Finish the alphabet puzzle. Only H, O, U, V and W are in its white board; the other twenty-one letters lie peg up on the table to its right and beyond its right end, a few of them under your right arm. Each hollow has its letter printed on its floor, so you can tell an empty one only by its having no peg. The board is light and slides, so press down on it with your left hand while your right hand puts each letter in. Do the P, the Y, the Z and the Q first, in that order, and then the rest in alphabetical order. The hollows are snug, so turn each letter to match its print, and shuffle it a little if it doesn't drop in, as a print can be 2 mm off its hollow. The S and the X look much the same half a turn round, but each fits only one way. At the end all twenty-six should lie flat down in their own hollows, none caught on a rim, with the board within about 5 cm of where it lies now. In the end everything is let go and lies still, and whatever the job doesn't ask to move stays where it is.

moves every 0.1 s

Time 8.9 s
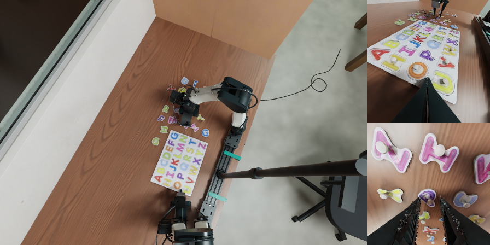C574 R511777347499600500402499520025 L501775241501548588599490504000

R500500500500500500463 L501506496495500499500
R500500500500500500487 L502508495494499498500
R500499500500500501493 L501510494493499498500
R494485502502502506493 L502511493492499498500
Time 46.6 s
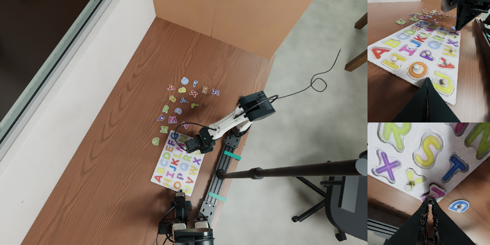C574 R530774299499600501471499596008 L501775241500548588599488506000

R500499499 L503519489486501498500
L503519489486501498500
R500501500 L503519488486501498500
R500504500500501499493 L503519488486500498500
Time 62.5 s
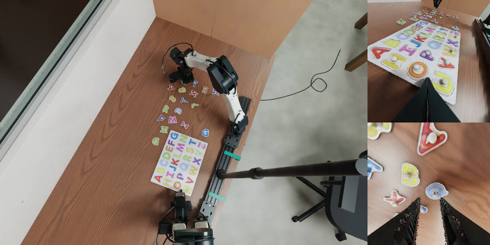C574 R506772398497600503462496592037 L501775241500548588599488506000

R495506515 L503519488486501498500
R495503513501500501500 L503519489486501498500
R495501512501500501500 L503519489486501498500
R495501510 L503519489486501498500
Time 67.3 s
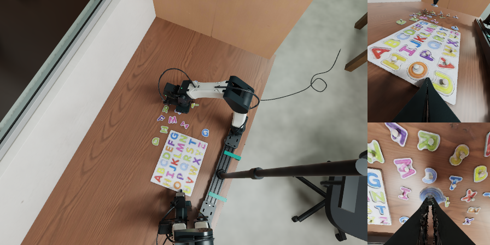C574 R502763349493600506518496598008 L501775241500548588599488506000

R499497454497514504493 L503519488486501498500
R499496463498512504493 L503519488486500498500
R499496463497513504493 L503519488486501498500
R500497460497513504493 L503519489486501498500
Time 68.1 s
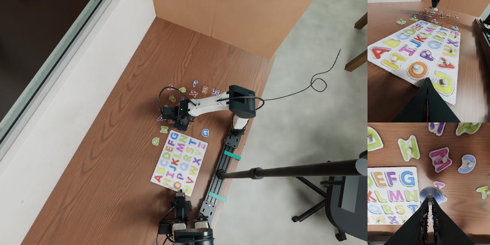C574 R501763324491600504535500594008 L501775241500548588599488506000

R502498453495514502493 L503519488486501498500
R502498462495513502493 L503519489486501498500
R503498462495513502493 L503519489486501498500
R502499459495514501493 L503519489486501498500
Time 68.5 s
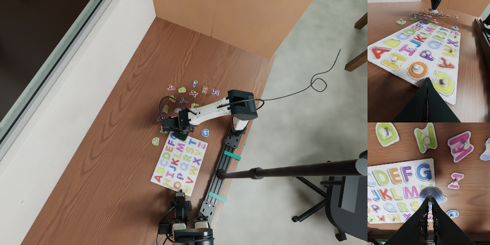C574 R501763312491600501543503590008 L501775241500548588599488506000

R502499452495514501493 L503519488486501498500
R501499462495513501493 L503519488486500498500
R499500463496513500493 L503519488486501498500
R497500460496514500493 L503519489486501498500
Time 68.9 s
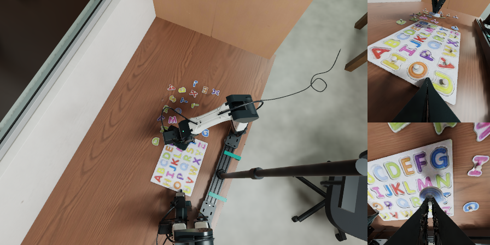C574 R502763300492600499551505586008 L501775241500548588599488506000

R497500453496514500493 L503519489486501498500
R498500463496512500493 L503519488486501498500
R499501463496514499493 L503519488486501498500
R499502460496515499493 L503519489486501498500
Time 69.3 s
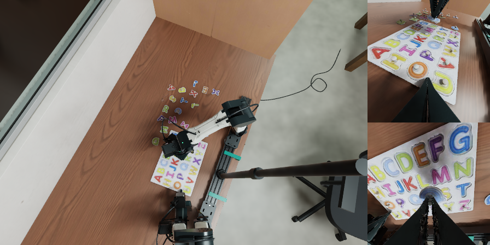C574 R501764288493600498559506580008 L501775241500548588599488506000

R500503456496514499493 L503519489486501498500
R502507461497515497493 L503519488486501498500
R502508468498515497493 L503519488486501498500
R503509474499514496493 L503519489486501498500
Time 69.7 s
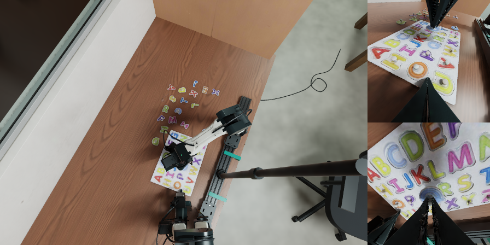C574 R502767276496600497568505573008 L501775241500548588599488506000

R504507479500512497493 L502519489486501498500
R504507484500511497493 L503519488486501498500
R504507489500509497493 L503519488486500498500
R505507492501508497493 L503519488486501498500
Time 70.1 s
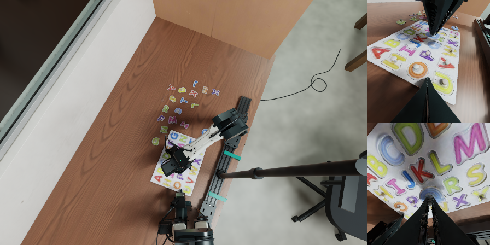C574 R502770273498600498575502566008 L501775241500548588599488506000

R505507493501507497493 L503519489486501498500
R506507492501507497493 L503519489486501498500
R505507493501506497493 L503519489486501498500
R505506493501506497493 L503519488486501498500
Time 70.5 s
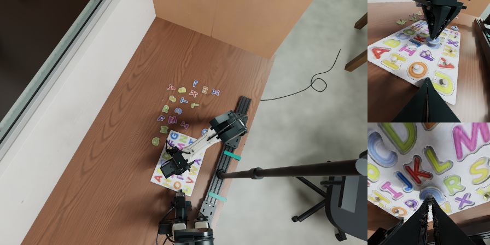C574 R503773272501600500579499562008 L501775241500548588599488506000

R504503494500504498493 L503519488486500498500
R504501494 L503519488486501498500
R504499494 L503519489486501498500
R504499494 L503519489486501498500
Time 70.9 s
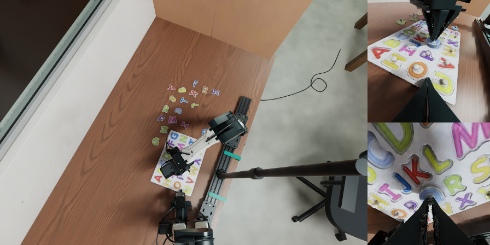C574 R503774272502600500580498560008 L501775241500548588599488506000

R504499494 L503519489486501498500
R504499495 L503519488486501498500
R503499496 L503519488486500498500
R502499498 L503519488486501498500
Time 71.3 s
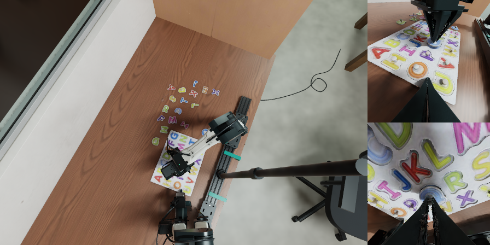C574 R504774271503600500580498559008 L501775241500548588599488506000

L503519489486501498500
L503519489486501498500
L503519489486501498500
L503519488486501498500
R500502500 L503519488486500498500
R500504500500499499493 L503519488486501498500
R501507501 L503519489486501498500
R502510501502499498493 L503519489486501498500
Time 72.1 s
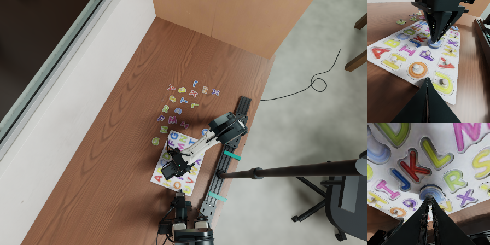C574 R504774270504600500581497559008 L501775241500548588599488506000

R503512503502499497493 L503519489486501498500
R502510502502499498493 L503519488486501498500
R500503501 L503519488486500498500
R499501500500499501493 L503519488486501498500
L503519489486501498500
L503519489486501498500
L503519489486501498500
L503519488486501498500
L503519488486500498500
L503519488486501498500
L503519489486501498500
L503519489486501498500
L503519489486501498500
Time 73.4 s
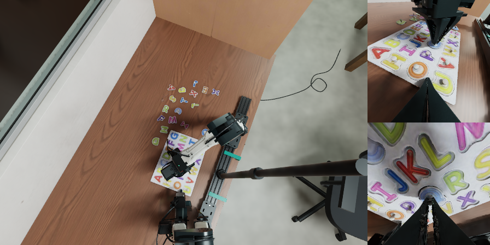C574 R504775270505600500580496559008 L501775241500548588599488506000

R501501502 L503519488486501498500
R501501502 L503519488486500498500
R501501502 L503519488486501498500
R501501502 L503519489486501498500
R501501502 L503519489486501498500
R501500502 L503519488486501498500
R501501502 L503519488486501498500
L503519489486501498500
R499499505502500501493 L503519489486501498500
R498497507504500502493 L503519488486501498500
R498498508505500502493 L503519488486500498500
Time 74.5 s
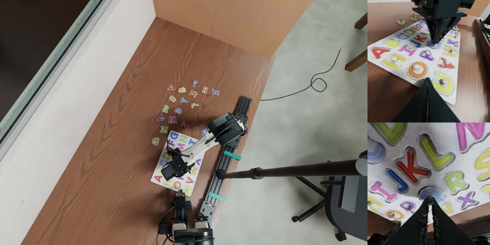C574 R504776270504600501580496560008 L501775241500548588599488506000

R498498509505500502493 L503519488486501498500
R494500502501501503493 L503519489486501498500
R491501497499501504493 L503519489486501498500
R490502496498501503493 L503519489486501498500
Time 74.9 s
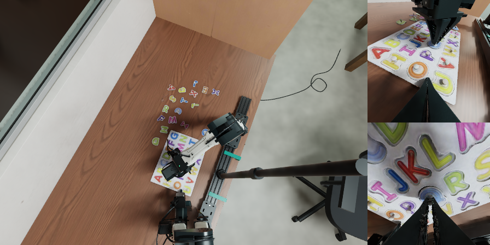C574 R504776270503600501580497560008 L501775241500548588599488507000

R489502495498501504493 L503519488486501498500
R488502495498501504493 L503519488486500498500
R491502497499501502493 L503519488486501498500
R495502498500501501493 L503519489486501498500
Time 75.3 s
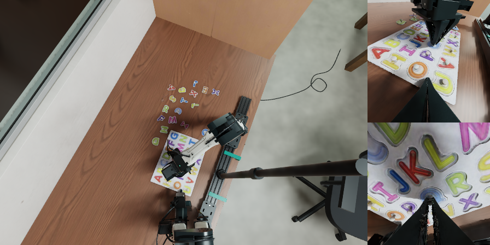C574 R504776270502600500580498561008 L501775241500548588599488507000

R496503499500501500493 L503519489486501498500
R498502500500501499493 L503519489486501498500
R500500501500501498493 L503519488486501498500
L503519488486500498500
L503519488486501498500
L503519489486501498500
L503519489486501498500
L503519488486501498500
L503519488486501498500
R499500498 L503519489486501498500
R499500497 L503519489486501498500
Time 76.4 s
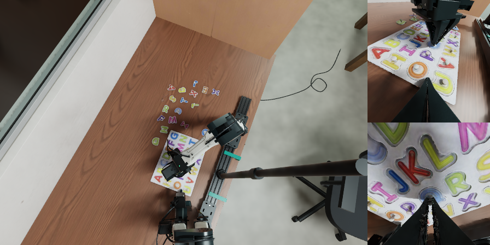C574 R504776270503600501580497561008 L501775241500548588599488507000

R499500498 L503519489486501498500
R499500498 L503519488486501498500
R499500498 L503519488486500498500
L503519488486501498500
L503519489486501498500
R499500500500500500521 L503519489486501498500
R499499500500500500521 L503519488486501498500
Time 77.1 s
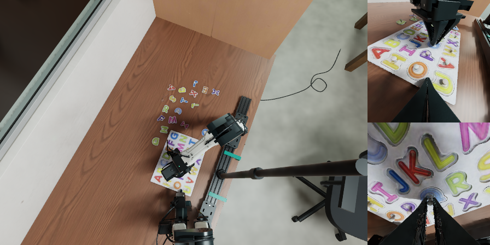C574 R504776270504600501580497560020 L501775241500548588599488507000

R494480497497503506515 L503519488486501498500
R488459494493505511500 L503519489486501498500
R488451498493508511510 L503519489486501498500
R489450504494511510510 L503519488486501498500
